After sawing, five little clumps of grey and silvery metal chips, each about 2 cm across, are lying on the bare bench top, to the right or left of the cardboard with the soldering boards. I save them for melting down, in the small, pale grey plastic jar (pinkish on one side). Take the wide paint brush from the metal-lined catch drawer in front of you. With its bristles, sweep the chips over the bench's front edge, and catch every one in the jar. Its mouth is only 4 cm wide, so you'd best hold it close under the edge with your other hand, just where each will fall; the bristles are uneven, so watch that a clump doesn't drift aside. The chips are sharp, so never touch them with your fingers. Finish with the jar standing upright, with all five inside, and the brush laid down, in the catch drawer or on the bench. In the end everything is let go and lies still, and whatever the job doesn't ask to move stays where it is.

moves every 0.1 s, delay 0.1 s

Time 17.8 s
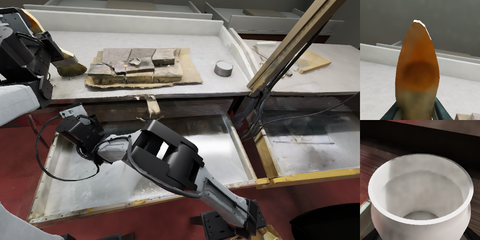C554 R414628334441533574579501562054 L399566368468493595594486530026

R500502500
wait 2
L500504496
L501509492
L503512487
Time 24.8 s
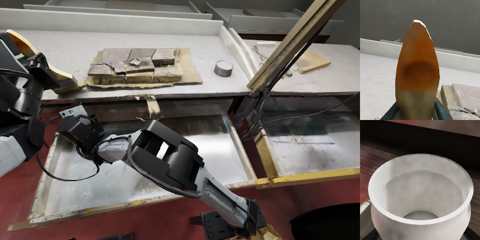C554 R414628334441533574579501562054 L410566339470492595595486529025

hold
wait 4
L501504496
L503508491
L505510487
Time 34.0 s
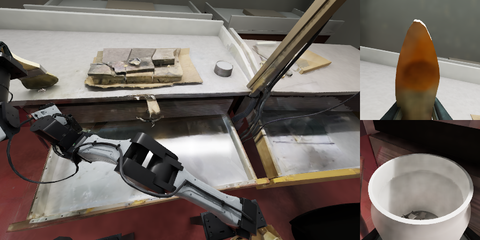C554 R393629329430533564568503573054 L385564343460485591591487538025

L498502500
L498502500
hold
hold
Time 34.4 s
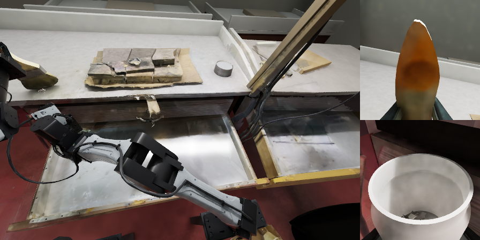C554 R393629329430533563567502574054 L384564343461486591592486538025

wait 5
L499502501
L499502501
L501507498
R501499500 L502513495
L505516491
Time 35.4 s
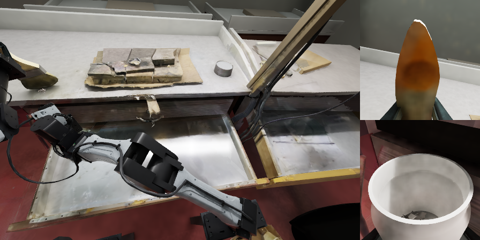C554 R393629329430533563567502574054 L384564343461485591592486537025

L507515487
L510515482
L511514480497500499490
L512512478
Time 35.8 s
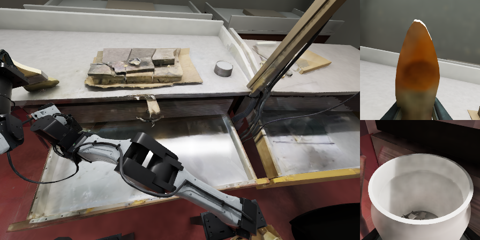C554 R393629329430533563567502574054 L387567338461483590592486537025

L513509477
R500497500 L512506479
R500497500 L510505482
R500496500 L508506485
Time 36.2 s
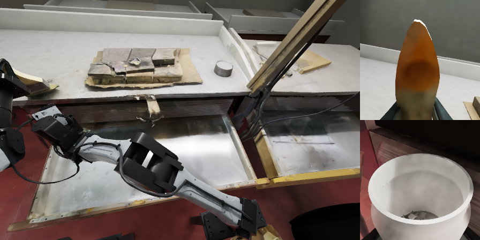C554 R393630329430533563567502574054 L391567331461483590592486537025

R500497500 L508507486
R500496500 L508507486
R500496500 L508507486
R500496500 L506493491497499498490
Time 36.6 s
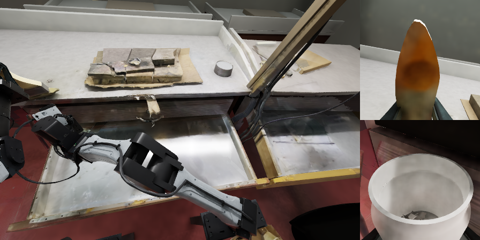C554 R393630329430533563567502574054 L393567326461482590592486537025

R500496500 L503479497497499498490
R500496501 L500462503
R499495501 L498446509
R503495494500503500490 L491455529502501502490
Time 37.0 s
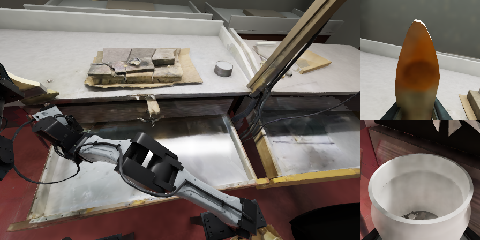C554 R393630329430534563567502574054 L394564325460490591591485538025

R508495487500505500490 L484463547502502502490
R511495490501510500490 L479483563499502500490
R511493495501515501490 L479498570496503499490
R507493503501513501490 L481496570497503500490
